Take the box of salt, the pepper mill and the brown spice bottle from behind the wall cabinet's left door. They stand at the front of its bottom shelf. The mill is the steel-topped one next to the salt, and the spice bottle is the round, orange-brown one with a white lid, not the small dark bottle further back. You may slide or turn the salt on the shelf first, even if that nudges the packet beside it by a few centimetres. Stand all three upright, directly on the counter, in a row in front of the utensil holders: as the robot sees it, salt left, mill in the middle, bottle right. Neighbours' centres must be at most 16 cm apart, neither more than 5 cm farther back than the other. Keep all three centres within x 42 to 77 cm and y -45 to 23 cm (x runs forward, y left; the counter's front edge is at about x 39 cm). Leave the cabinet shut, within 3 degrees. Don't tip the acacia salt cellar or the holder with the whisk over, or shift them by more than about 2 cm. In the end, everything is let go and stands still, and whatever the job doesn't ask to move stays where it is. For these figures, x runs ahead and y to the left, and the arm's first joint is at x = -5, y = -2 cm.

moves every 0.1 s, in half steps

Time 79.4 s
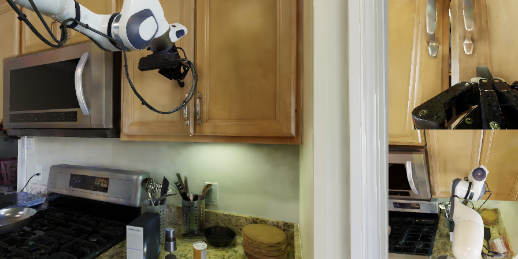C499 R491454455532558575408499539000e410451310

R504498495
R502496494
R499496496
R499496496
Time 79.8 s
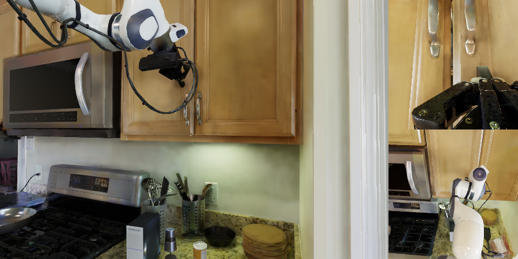C499 R491454455532558575408499540000e410451310

R499498496
R499500496
R499502496
R499502496
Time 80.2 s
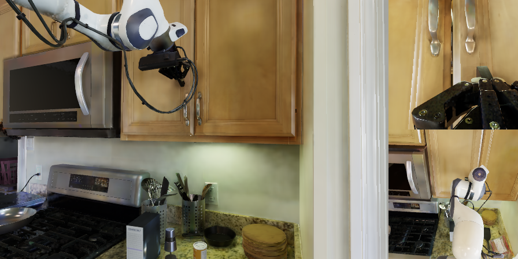C499 R491454455533557575408500540000e410451310

R499502498
hold
R493504483
R485506466
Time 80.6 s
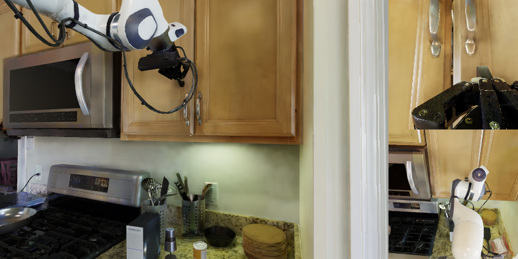C499 R491454454533557575408500540000e409451309

R476512443499500502540
R466518425499500502540
R459526408501498502540
R453534398501498502540
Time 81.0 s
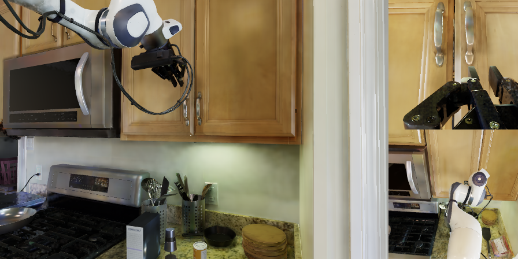C499 R487456445533557575408501540026e402449302

R458532410501498502540
R464528426501500502540
R476518455502500501540
R484512476502498501537
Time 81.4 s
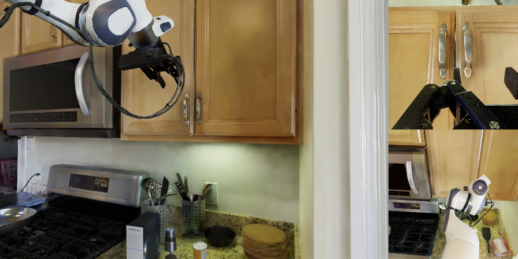C499 R483460434534558574409501541063e394449293

R492506493502498501528
R498502501501498502518
R498498506501498502509
R498496506
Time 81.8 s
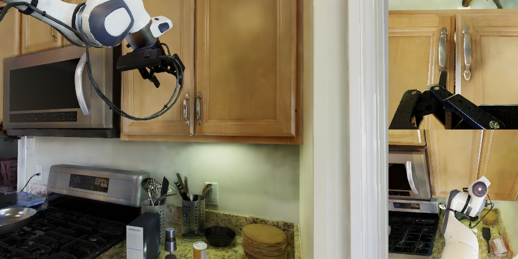C499 R482461433534558574409501541087e393449292

R500496506
R501496504
R501496504
R501496504
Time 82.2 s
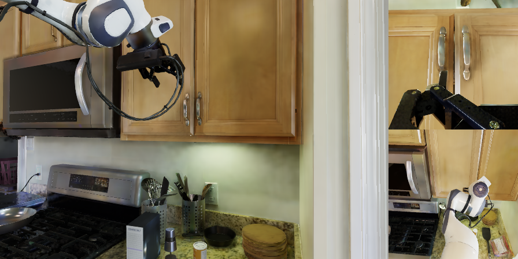C499 R482461433533557575408500540087e393449292

R501496504
R501498504
hold
hold
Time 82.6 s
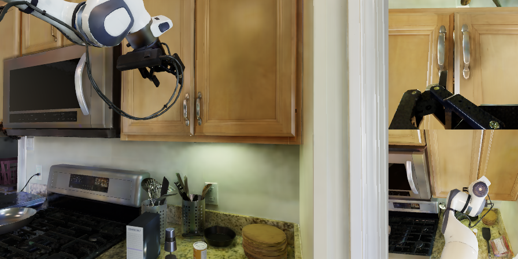C499 R482460434533557575408500540087e393449292

hold
hold
hold
hold
hold
